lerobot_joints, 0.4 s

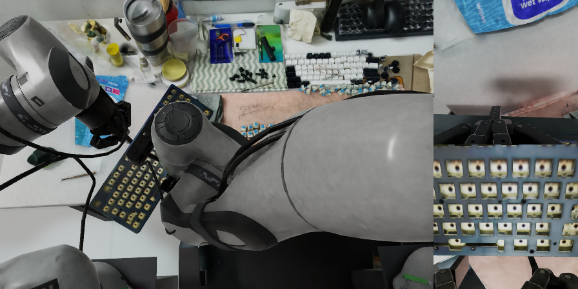R joints 79 35 -14 -121 16 161 -6, 272 175 48, 9 9 -99, 85 -53 3, 72. L joints 22 8 -24 -155 -29 151 -35, 347 304 83, -16 -29 -94, 86 -52 1, 0. Camera 49 96 811, 35 -1 -94, -4 -100 -1
{"right_j1.pos": 78.8, "right_j2.pos": 34.7, "right_j3.pos": -13.6, "right_j4.pos": -121.0, "right_j5.pos": 15.7, "right_j6.pos": 160.6, "right_j7.pos": -5.8, "right_grip.pos": 82, "left_j1.pos": 21.8, "left_j2.pos": 8.1, "left_j3.pos": -23.6, "left_j4.pos": -155.5, "left_j5.pos": -28.6, "left_j6.pos": 150.6, "left_j7.pos": -35.0, "left_grip.pos": 0}

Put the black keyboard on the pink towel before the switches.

{"right_j1.pos": 80.4, "right_j2.pos": 32.9, "right_j3.pos": -14.8, "right_j4.pos": -121.7, "right_j5.pos": 16.3, "right_j6.pos": 163.5, "right_j7.pos": -2.9, "right_grip.pos": 82, "left_j1.pos": 20.0, "left_j2.pos": 9.9, "left_j3.pos": -26.0, "left_j4.pos": -154.6, "left_j5.pos": -29.4, "left_j6.pos": 147.9, "left_j7.pos": -35.0, "left_grip.pos": 0}
